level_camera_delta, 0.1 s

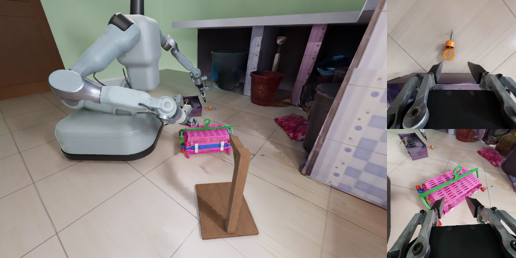R 3 466 858, 43 66 62, 88 -16 -44, 53. L 116 600 1658, 31 95 2, 12 -2 -99, 61. Camera 712, 0 49 87, 100 0 0

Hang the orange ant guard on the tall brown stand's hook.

R510490503503507497501 L502523517502497500501
